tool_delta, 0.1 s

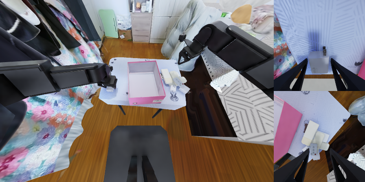R 282 319 391, -10 98 16, 84 0 54, 56. L -184 454 287, -1 100 -1, 99 1 -11, 64. Base. Camera 472, 0 87 49, 100 0 0

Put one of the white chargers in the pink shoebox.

R500500500500500500501 L500500500500500500498 B500500500
